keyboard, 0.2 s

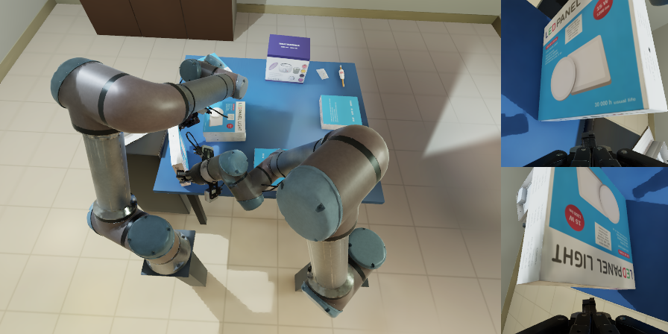R -231 881 439, -66 73 17, 75 64 16, 0. L -281 882 669, -54 72 -43, -74 -65 -16, 0. Camera 986, 2 87 49, 100 -2 0

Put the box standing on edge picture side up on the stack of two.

R> f2 w2 L> f2 s2 x1
